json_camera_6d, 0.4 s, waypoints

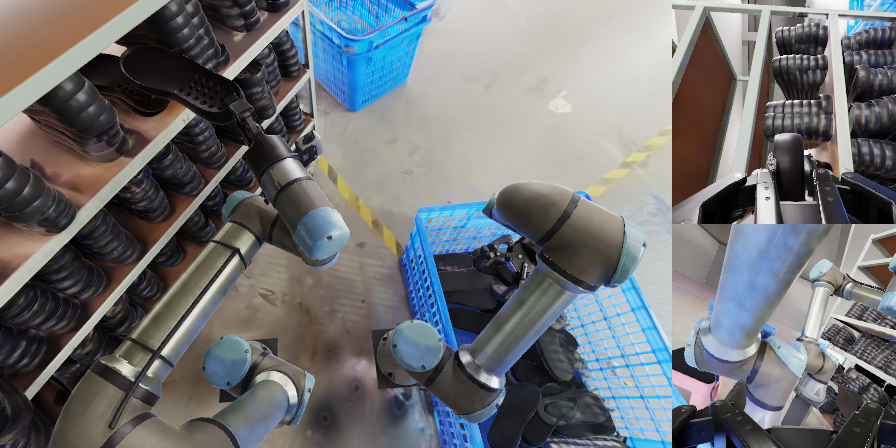R 387 141 852, -80 56 -22, -57 -82 -3, 88. L -182 -209 628, -54 -75 38, 5 42 91, 29. Camera 1452, -2 -47 -88
{"right": {"position": [0.387, 0.141, 0.852], "rotation": [0.194, -0.102, -0.976, -0.568, -0.823, -0.027], "gripper": 0.088}, "left": {"position": [-0.182, -0.209, 0.628], "rotation": [0.840, -0.510, 0.185, 0.052, 0.415, 0.908], "gripper": 0.029}}

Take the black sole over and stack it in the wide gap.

{"right": {"position": [0.387, 0.141, 0.852], "rotation": [0.193, -0.102, -0.976, -0.568, -0.823, -0.027], "gripper": 0.088}, "left": {"position": [-0.287, -0.253, 0.667], "rotation": [0.845, -0.503, 0.184, 0.065, 0.437, 0.897], "gripper": 0.019}}
